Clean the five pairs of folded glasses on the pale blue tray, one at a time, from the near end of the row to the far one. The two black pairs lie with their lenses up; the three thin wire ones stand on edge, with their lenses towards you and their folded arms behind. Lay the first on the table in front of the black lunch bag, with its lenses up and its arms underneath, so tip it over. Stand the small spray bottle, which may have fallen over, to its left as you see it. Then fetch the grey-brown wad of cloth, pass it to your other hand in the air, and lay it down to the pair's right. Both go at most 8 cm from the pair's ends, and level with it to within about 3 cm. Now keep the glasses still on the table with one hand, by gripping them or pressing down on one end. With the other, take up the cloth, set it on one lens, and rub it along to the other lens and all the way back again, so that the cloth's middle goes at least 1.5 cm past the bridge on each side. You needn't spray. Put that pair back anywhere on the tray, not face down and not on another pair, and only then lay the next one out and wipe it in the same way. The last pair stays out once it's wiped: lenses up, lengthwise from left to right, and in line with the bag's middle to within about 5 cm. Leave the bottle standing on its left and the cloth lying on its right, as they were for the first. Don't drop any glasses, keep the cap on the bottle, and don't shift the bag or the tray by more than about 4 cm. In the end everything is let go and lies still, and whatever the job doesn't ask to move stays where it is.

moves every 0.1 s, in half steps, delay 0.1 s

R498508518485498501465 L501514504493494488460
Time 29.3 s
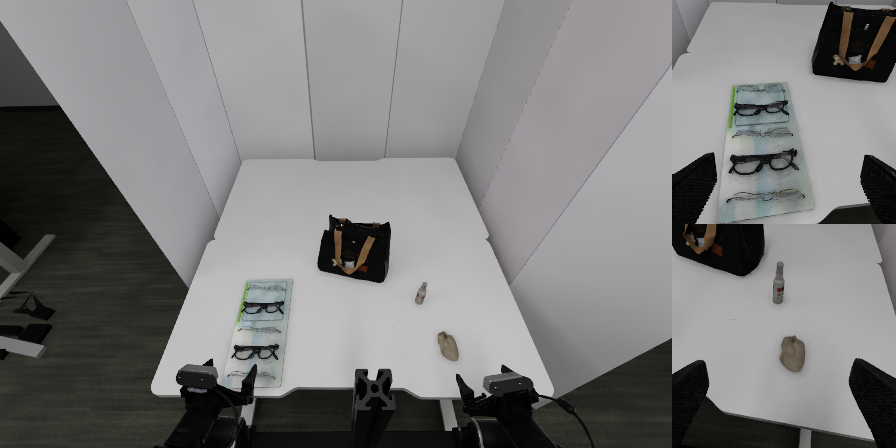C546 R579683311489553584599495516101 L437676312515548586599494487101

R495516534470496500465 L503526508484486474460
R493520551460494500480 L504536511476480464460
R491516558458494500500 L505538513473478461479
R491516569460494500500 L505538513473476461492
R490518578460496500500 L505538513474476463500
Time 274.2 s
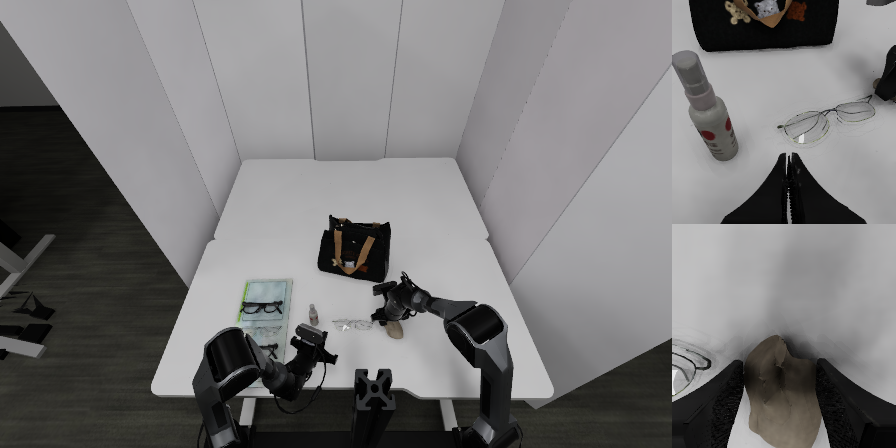C546 R540740369494599514597502525051 L487723350539550577590495458000

hold
hold
hold
R500500500500500500522 L500500500499500498540
R500500500500500500522 L500500500500500500540
R500500500500500500514 L501500502500500500538
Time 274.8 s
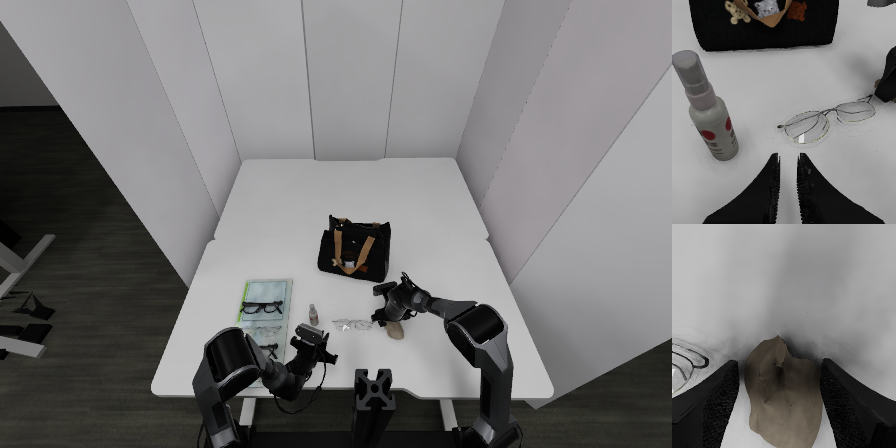C546 R541740369494599514597502525069 L487723350539550577590495458031

L501500502500500500518
L501500502499500498506
hold
hold
hold
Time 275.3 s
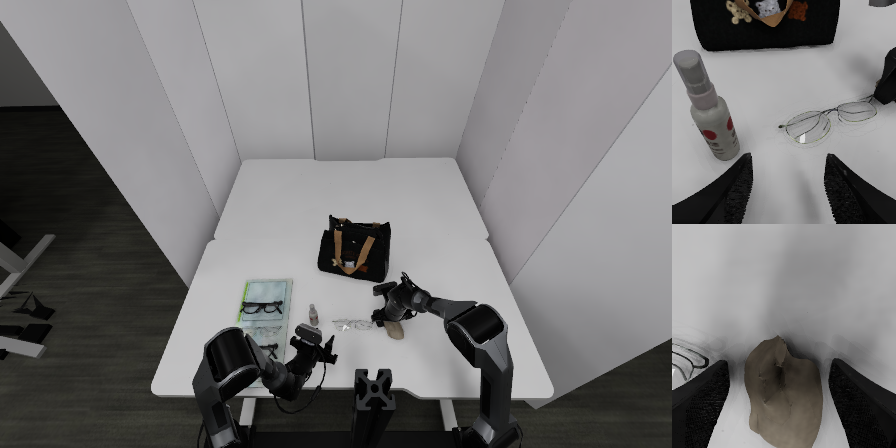C546 R541740369494599514597502525071 L486723351539550577591495458050

R502470495500496500500 L487490488498498507500
R503440490501494502500 L468482477495494515500
R504416488503492501500 L454482468491492522500
R511418471506484504500 L440484458481490519500
R514428457511476507500 L433482450475490513500
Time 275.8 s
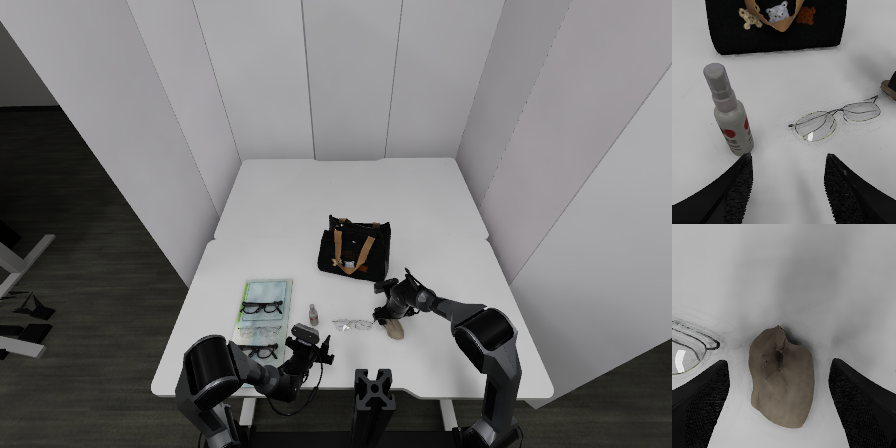C546 R542730367493599515595502531071 L481717347532554578592500462050

R513448455509476507500 L443486455476492509500
R514454450512472509500 L446488451472494499500
R516452445515466512500 L446484449471494491500
R517450441517464511500 L463492462478498491500
R513456448517466511500 L481504477486500497500
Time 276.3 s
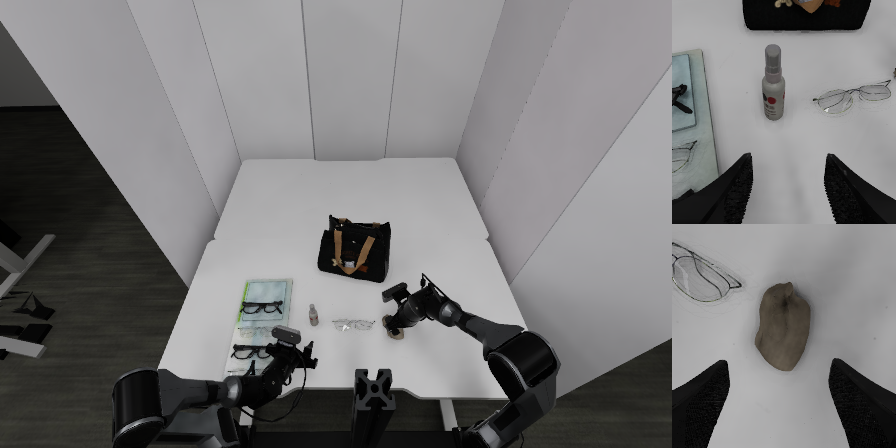C546 R546721356485597520587504549071 L470712340529563572595493468050

R510462458514472510500 L498508488491502499500
R504474475511482507500 L504506492
R503478480508486505500 L504506492
R504478482508488505500 L506504494
R504478482506488506500 L504502494
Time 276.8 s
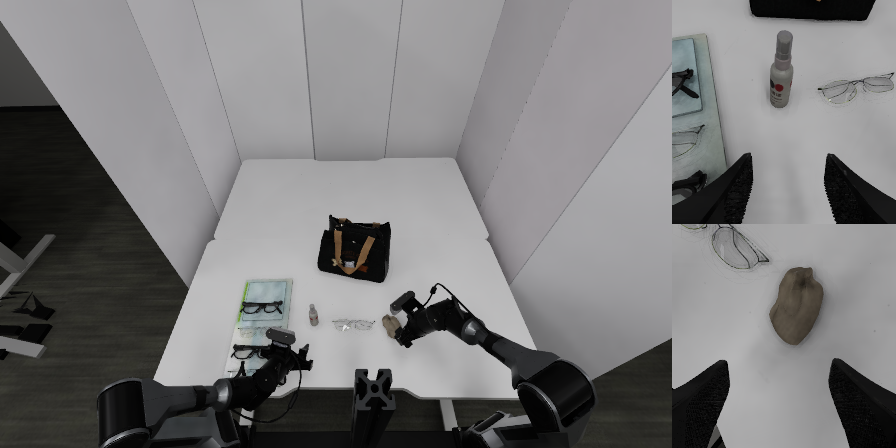C546 R548716348477594523577503564071 L468712338529566569595491469050

R503480484506490506500 L503502497
R501482485506492504500
R503484484504492505500
R503484484504492505500
R502484482504492505500
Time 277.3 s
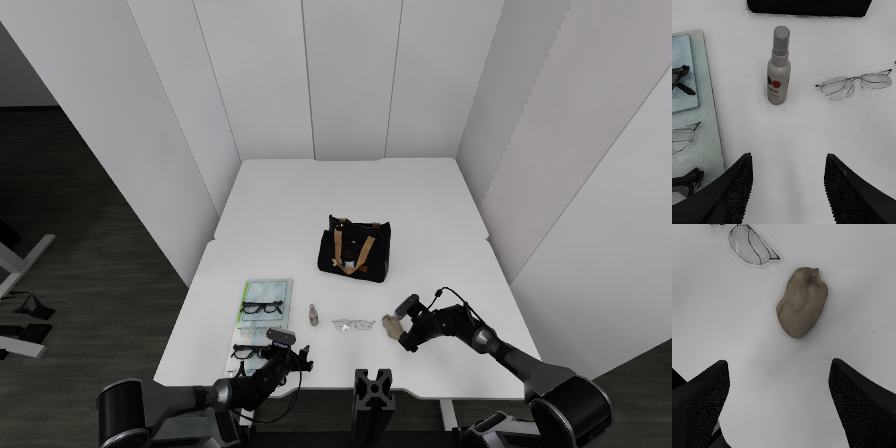C546 R549713346473593525573503569071 L469712338529567568595490469050

R501488485503494503500
R498492490
R498494494
R499494496
R499494496
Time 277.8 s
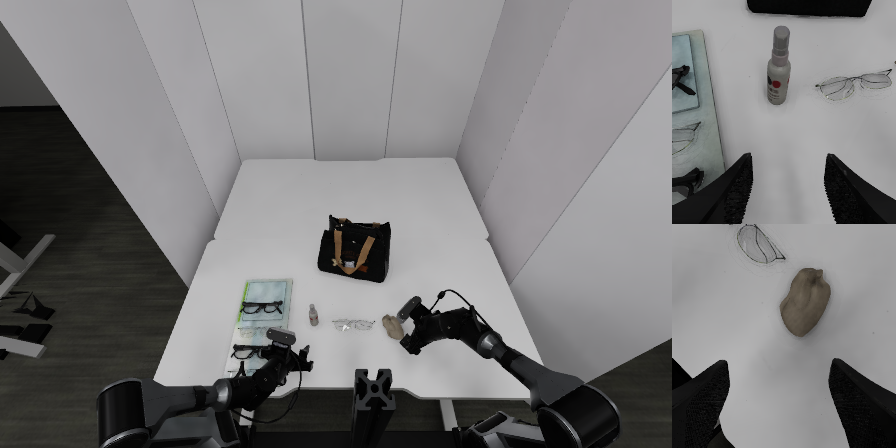C546 R550712344471592526570502571071 L469712338529567568595490469050

R499494496
R499496496
hold
hold
hold
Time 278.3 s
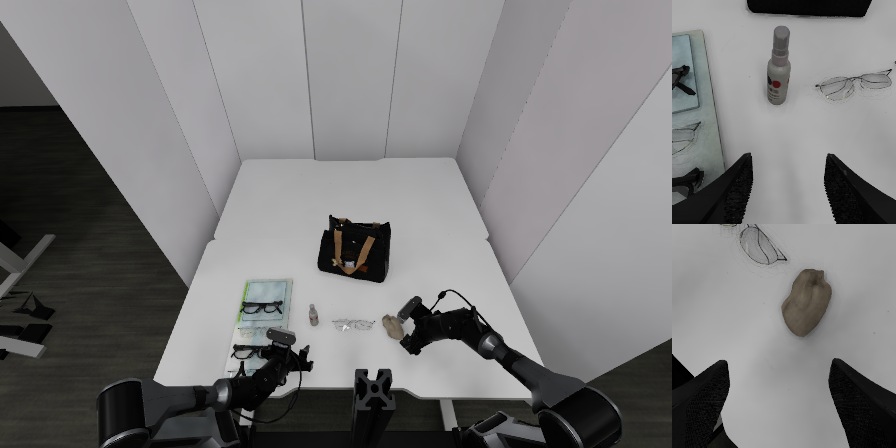C546 R549712344470592526570503571071 L469712338529567568595490469050

hold
hold
hold
hold
hold
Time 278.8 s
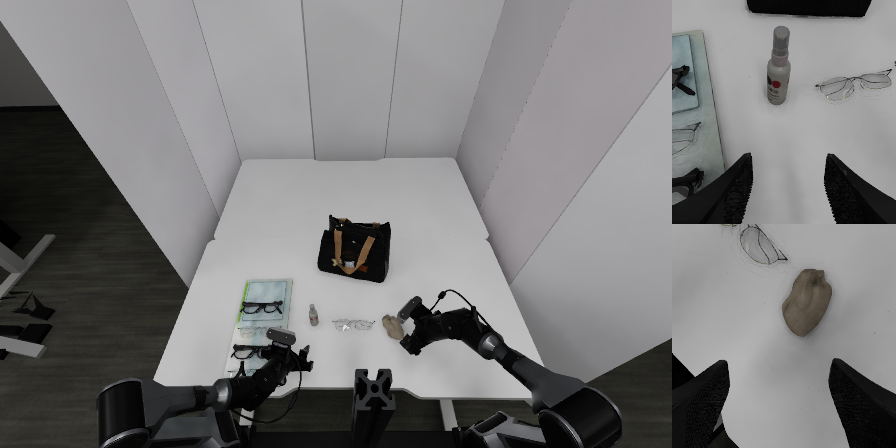C546 R549712344470592526570503571071 L469712338529567568595490469050

hold
hold
hold
hold
hold
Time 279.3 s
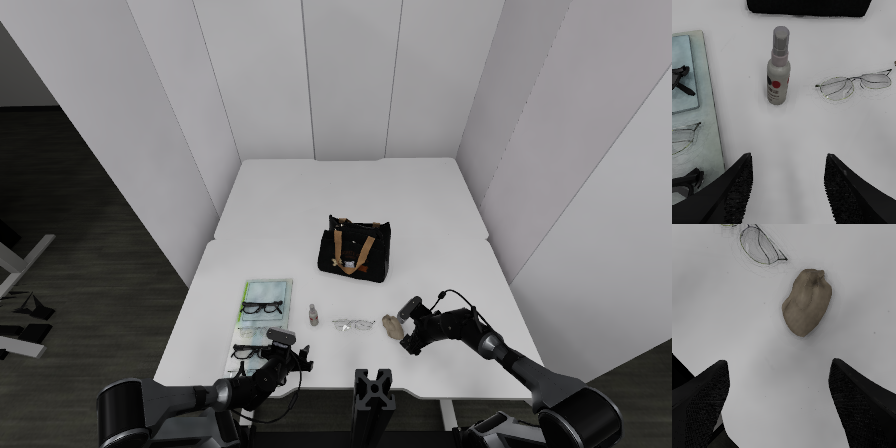C546 R549712344470592526570503571071 L469712338529567568595490469050

done
